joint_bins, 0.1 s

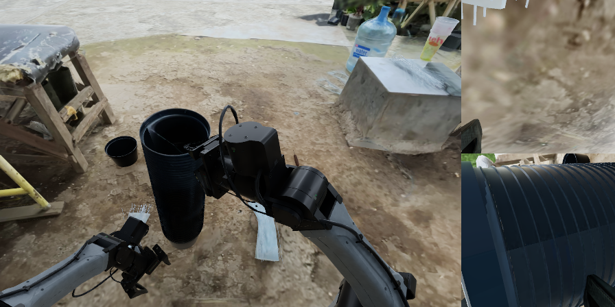R joints 55 95 132 -57 7 95, 262 28 505, 64 69 -34, -26 -23 -94, 59. L joints -21 72 36 -46 22 -70, 167 180 57, -2 -40 -92, 74 -62 25, 97. Camera -73 -35 861, 70 -2 -71, -1 -100 3

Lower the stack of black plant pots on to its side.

128 127 128 128 128 128 152 128 128 128 128 128 128 254
